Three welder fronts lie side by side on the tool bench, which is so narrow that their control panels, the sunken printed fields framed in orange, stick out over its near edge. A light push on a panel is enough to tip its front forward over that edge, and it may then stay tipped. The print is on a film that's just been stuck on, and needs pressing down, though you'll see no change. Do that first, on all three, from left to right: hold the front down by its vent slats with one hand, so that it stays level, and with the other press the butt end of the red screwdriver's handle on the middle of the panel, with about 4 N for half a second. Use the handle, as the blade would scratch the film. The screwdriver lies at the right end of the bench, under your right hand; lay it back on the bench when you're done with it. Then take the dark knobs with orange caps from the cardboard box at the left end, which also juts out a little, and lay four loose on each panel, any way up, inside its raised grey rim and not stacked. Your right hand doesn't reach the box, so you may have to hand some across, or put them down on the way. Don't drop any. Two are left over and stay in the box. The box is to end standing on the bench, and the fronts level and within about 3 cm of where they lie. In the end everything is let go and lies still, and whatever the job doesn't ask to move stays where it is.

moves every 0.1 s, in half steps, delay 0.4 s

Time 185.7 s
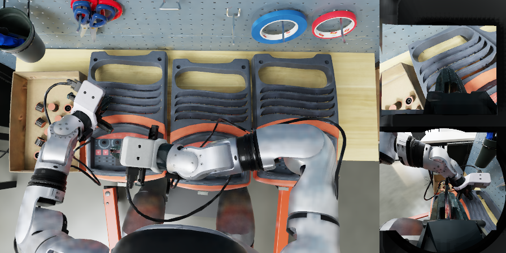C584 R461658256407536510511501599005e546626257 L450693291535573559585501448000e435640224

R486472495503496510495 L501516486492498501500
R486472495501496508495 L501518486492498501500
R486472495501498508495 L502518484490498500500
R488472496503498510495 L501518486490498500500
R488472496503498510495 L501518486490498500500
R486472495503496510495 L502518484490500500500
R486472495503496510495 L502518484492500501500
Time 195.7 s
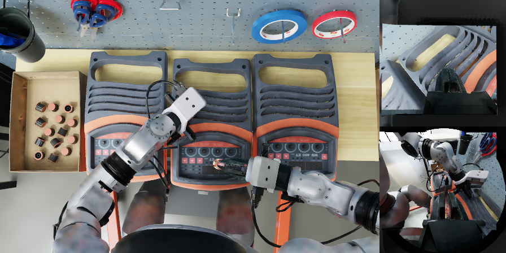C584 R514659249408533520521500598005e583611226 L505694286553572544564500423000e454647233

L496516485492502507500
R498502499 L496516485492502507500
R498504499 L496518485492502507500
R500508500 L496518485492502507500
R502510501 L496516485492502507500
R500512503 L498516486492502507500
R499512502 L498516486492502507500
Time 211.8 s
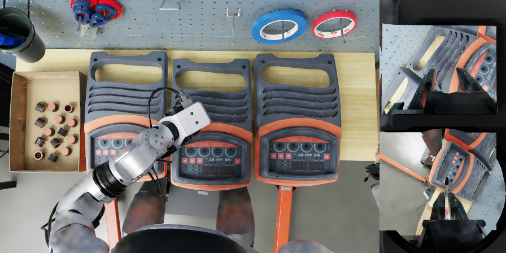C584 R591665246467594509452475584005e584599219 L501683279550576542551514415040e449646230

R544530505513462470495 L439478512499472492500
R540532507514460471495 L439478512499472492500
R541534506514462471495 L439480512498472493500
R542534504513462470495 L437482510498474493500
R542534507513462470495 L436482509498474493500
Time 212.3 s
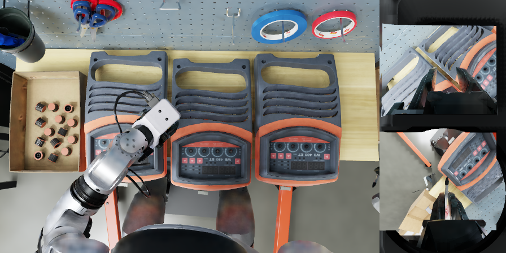C584 R599671245484598509429483569005e583598219 L487682278544576548567508426040e444646223

R540532507513462470495 L435484506496474495540
R540532507513462470495 L436484505496474495540
R537530508513462470495 L434488501497476498527
R536530509513462470495 L433490500498478499508
R537530508513468470495 L434492498498480499500
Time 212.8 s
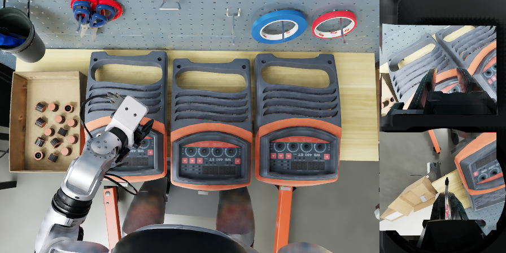C584 R608681245503599515409496542005e584602218 L471680278535577553583501444055e441644216

R537532508513472472495 L432494497498478499500
R532540507510478477495 L432494497497478500500
R531546506507484480495 L432494497497478500500
R525552504505488484495 L431496496497478500500
R522552501505488484495 L429498492494478501500
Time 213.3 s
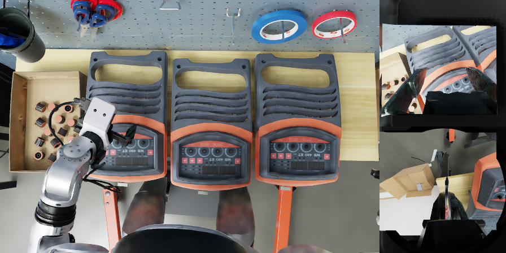C584 R613690244514596524402509520005e584609218 L458680277527579555591499458081e438643212

R516546502502492487495 L429498494497478500500
R512540501503496490495 L429496494497478500500
R512528501502500491495 L429498492497478500500
R513520502500500493495 L429496494496478502500
R515510504500500493495 L428498493496478502500
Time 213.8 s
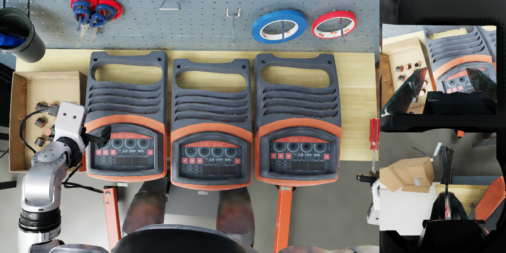C584 R613705244519593531402517508005e581625218 L441681274516582555597498475081e436640209

R514506501500502493495 L428498493496478502500
R514500501502502494495 L433496492497478500500
R512500501 L442496494497482500500
R509500502 L451496496500484500500
R510498500 L467496500500490500500e501502506
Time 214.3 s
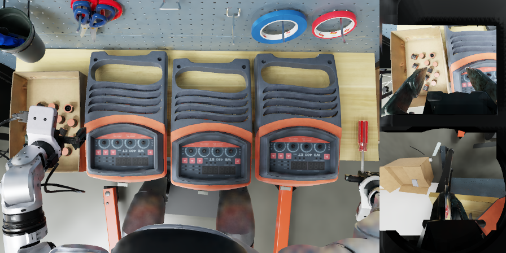C584 R612712244520593531402518508005e575635219 L428681271507584553599499489081e434638208

R508498499 L474494501502492501500
R506498499 L472494501500492503500
R506498499 L474496498499492502500
R506500499 L476496499499492502500
R506500499 L476494502500494503500
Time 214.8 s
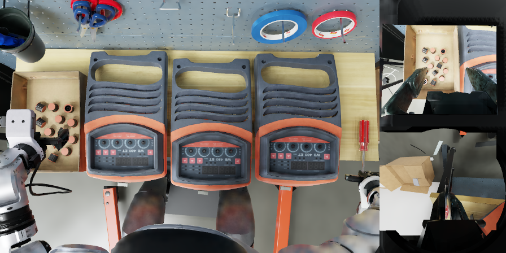C584 R613713245521592533402520508005e573638220 L418681270502586552600498500081e432637209

R507500498 L476494502502494501500
R504500498 L475494504502494501500
R504500498 L481492506503494502500
R504500498 L486492505
R504500498 L491492506
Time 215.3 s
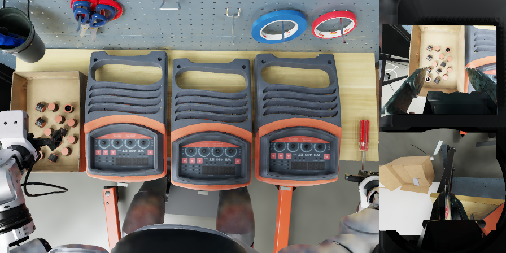C584 R613713245522592533402520508005e572639220 L415682268500587550600498504081e432637209

R504500498 L494492505
R504500498 L495492506
R504500498 L495494506
L495494506
L495494506
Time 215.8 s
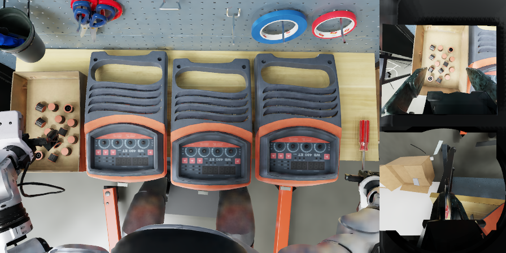C584 R613713245522592533402520508005e571640220 L413682268498587550600498507081e432636209

L495494506
L495494506
L495494504
L497496500
hold
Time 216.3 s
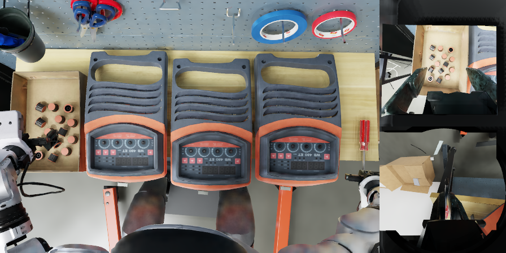C584 R613713245522592533402520508005e571640220 L412682268498587550600498507081e432636210

hold
hold
hold
R500500500500500500508 L506520489487510500495
L510540477473520502495
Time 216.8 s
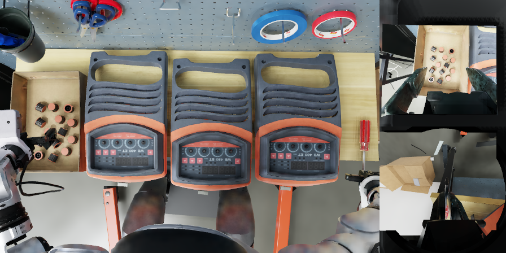C584 R613713245522592532402521508005e571640221 L412681269497586551600499507081e431636210

R500500500500500500523 L512556467465528504495
R502500501500498500522 L514558465463528502495
R501498506500498500513 L512556467466526502495
R501498506 L510550470470524503495
R501498506 L506542472475520504495
R500498503 L503524482483512502495
R501498506 L501520486486510502495
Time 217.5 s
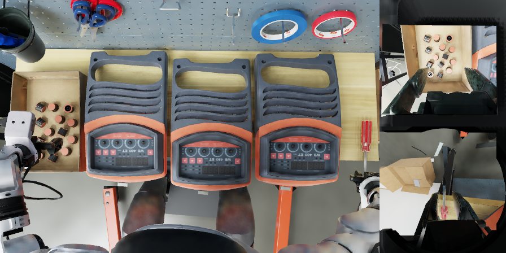C584 R613713244522592531403521509027e571640220 L414691263503595531600500490073e429634213

R501498506 L500518487488508503495
R500498503 L500518487488508503495
L500516487489508502495
L498514489489508502495
L497514490489508502495
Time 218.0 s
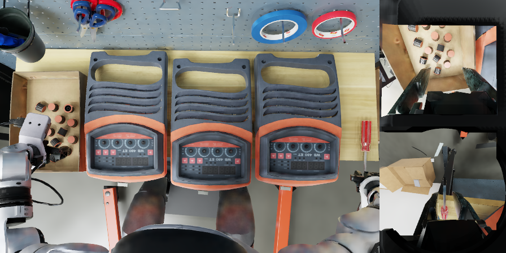C584 R613713244522593531403521509027e571640221 L416696260505598519598499480065e429633217

L497514490490508503495
L496508492493506502495
L495504494496504502495
L497500498499502502495
L496500499499500502495
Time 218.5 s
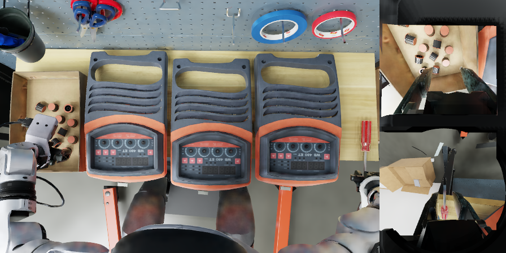C584 R613713244522592531403521509027e571640221 L417700258505599511597498475057e429634219

L494498501499500502495
L496498499499500502495
L496500499499500502495
L496500499499500502495
L496500499499500502495
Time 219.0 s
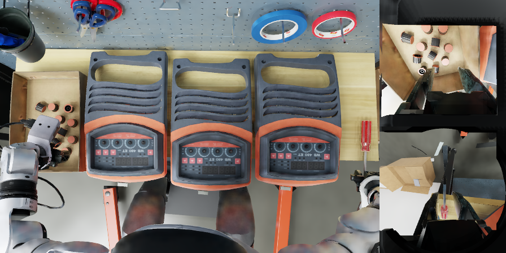C584 R613713244522592531403521508027e571640221 L417701257505599509596498473048e429634220

L496498499499500502495
L494500498499500502495
L496500499499500502495
L496500499
hold
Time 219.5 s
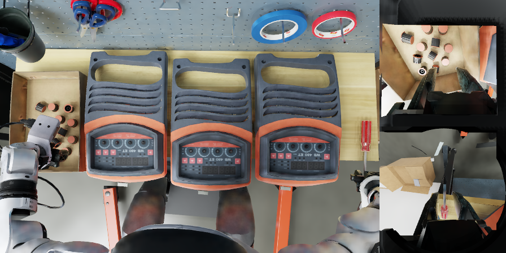C584 R613713244522592531403521508027e571640221 L417701257505599509596498473039e429634220

L496498499
L496498499
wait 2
R502500501 L499520502
R502498501 L503542502
R502496501 L503550502
R502494501 L501546498
R502494501502500501500 L498534496
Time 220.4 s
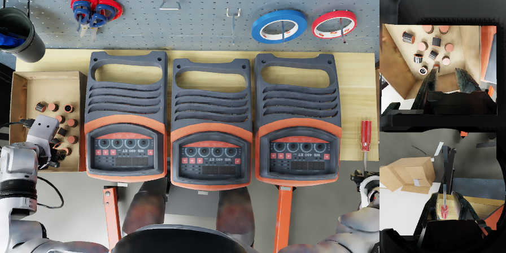C584 R613713244522592531403521508027e571639221 L416701257504600509596498473035e430634221

R497494500 L500522497
R494494501e532462487 L501518496
R492492504e533460490 L503516500
R485494506 L504518501
R490486503 L504512498
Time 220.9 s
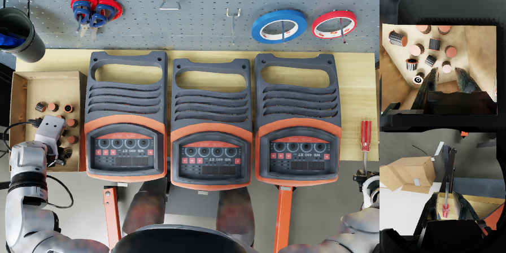C584 R615711244522592531403521508027e572638220 L417709258504599509596498474035e433637224

R496480499 L505508496
R492488501 L504504498500502500495
R488500503 L504504498498502499495
R493504502 L504504498498502499493
L505504496498500499493
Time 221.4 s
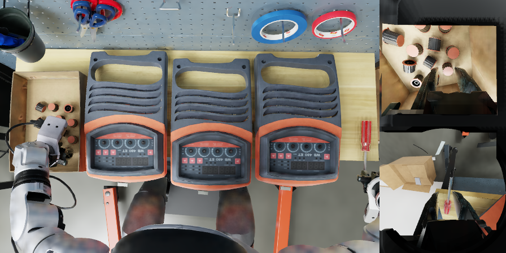C584 R616707244523592532403522507027e578631218 L416711258504600509596498474035e434638226

L506504499500500500493
R496502502 L506504499500502500493
R496502502 L507504498500502497493
R496500502 L507502498500500497493
L506504499498500499495
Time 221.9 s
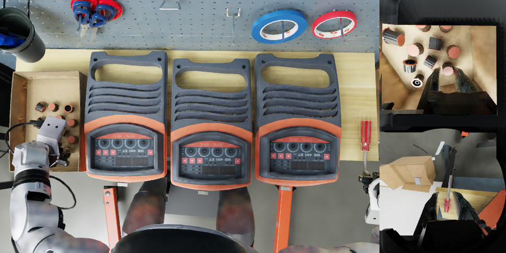C584 R615706244522592532402521507027e580628218 L416712258504600509596499473024e434638226

L504504498498500499495
R504480501 L506494499500500500506
R509460502 L506484499
R499454504498514509508 L505466506
R482466507494528521508 L503454512
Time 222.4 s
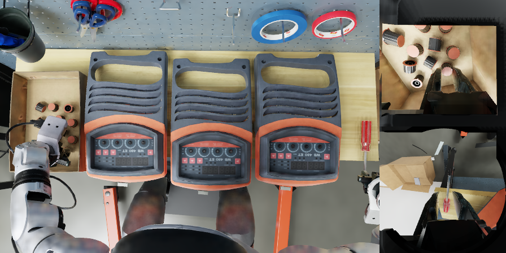C584 R614707244521592532402520507027e580626218 L416712258504600509596499474020e434638226

R477470508492536527500 L507446510502504497500
R478468509492538527500 L511442506503508492500
R478468506491538528500 L511440506506510492500
R478466506491538528500 L512440507506510492500
R478468506491538528500 L512438507506510492500
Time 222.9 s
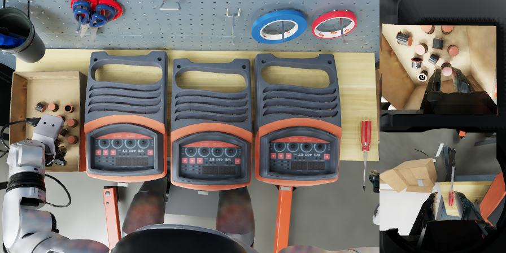C584 R616698244521594528403517517034e583619218 L415706258502600508596501472020e431636223

R482466507492538527500 L512438507508510493500
R481468508494538525500 L525440504509512492500
R480470507494538525500 L539442504509516492500
R473474510492536524500 L560458503509516492500
R470478510492536524500 L577474500509516492500
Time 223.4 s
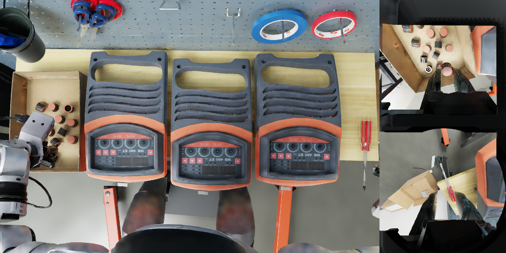C584 R613691245509598516410501543035e584612221 L415693258505599510594499465020e426629218

R473486510496526519500 L563488500508510493500
R470490510496526519500 L564492495506510495500
R464492515496528519500 L572496491506510495500
R468494516497522518500 L562498491506510495500
R464494518497524518500 L563498490505510496500
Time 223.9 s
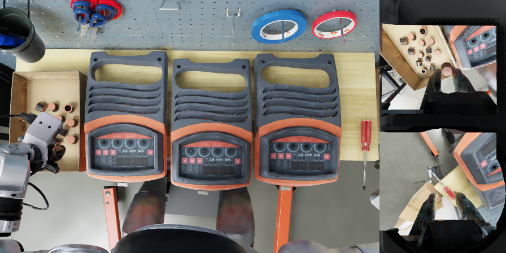C584 R609685247496599510425491566035e584611223 L425684258511598514589497454020e424626213

R460496520496526519500 L572500487504512495500
R463494520500522517500 L564500488502510494500
R460496520498524519500 L566500489504512495500
R457494520497528520500 L574500488504512495500
R462494521501524518500 L566500489504510495500
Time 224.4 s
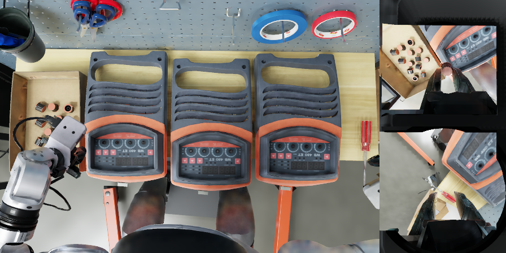C584 R603684247487599506441487579035e583612225 L438683257514597518585497448020e427630211

R459494524500524520500 L564500485502512497500
R456494525500526520500 L574500485504514495500
R465494524500524517500 L564498488504512495500
R460496520498524519500 L566500485504512495500
R458494523497528520500 L578500483502514494500
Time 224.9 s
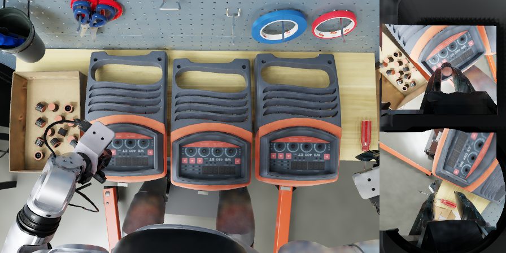C584 R595684249476597505459485590035e583613224 L452683255519596520581496441020e431636212

R461496518498524519500 L574498485500512493500e508508526
R462494521498526519500 L578500476497514490500
R457494520497528520500 L583502472497514490500
R463494520500524517500 L570500480499512492500
R460494520498524519500 L572500477498514493500
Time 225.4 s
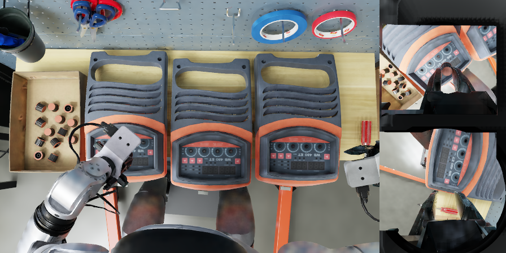C584 R588683251466594507479485597035e584613223 L465683255521595524576500435020e436641215

R457494520497528520500 L580500477500516493500
R464494518497524518500 L571500478499514492500
R463492520497524518500 L568500479500514493500
R459492522497526520500 L576500479502516494500e533512522
R461492518497524518500 L572498481502516494500e525508526
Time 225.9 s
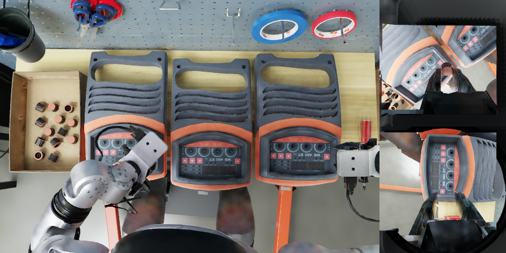C584 R581683254457589511499487599035e584611222 L479683253525594524571499429020e441644220

R462494517497524518500 L563500480499514494500
R464494518498522516500 L561500478498512493500
R464494518498522516500 L559498482499510492500
R474492515500516513500 L541498486499508494500e508498523
R476492515502514511500 L534498488501508496500e501494528
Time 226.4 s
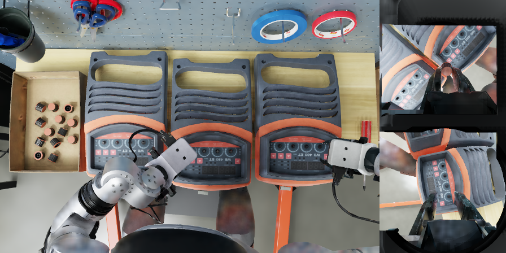C584 R573682256449585516519493598035e584610221 L492683251529592525564501423020e448647224

R476492515502512511500 L534498488501508496500
R476494515500512510500 L537496480498508493500
R479494512500510510500 L534496485499506494500
R480494513501510508500 L530496490499506494500e506496522
R480492513501508508500 L529496492501506496500e505494526
